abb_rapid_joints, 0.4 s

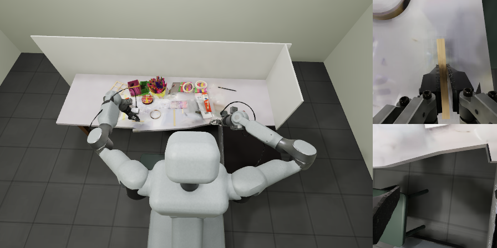R joints 11 27 -62 104 129 -33 34, 507 -181 111, 31 32 -90, 9 -95 -30, 100. L joints 1 -45 34 -42 -4 -8 80, 558 391 38, 0 -33 -94, -100 -4 1, 7. Camera -164 10 1328, 48 1 -88, 4 -100 1
T_ROB_R: MoveAbsJ [11.0,26.8,-62.4,103.7,129.3,-33.2,34.3], vmax, fine, tool0;
T_ROB_R: g_MoveTo 99.6;
T_ROB_L: MoveAbsJ [1.1,-45.2,34.0,-41.6,-3.5,-8.4,80.5], vmax, fine, tool0;
T_ROB_L: g_MoveTo 7.4;

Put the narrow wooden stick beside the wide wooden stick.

T_ROB_R: g_MoveTo 100.0;
T_ROB_L: MoveAbsJ [2.7,-40.4,34.6,-63.6,-13.2,28.7,66.4], vmax, fine, tool0;
T_ROB_L: g_MoveTo 0.0;
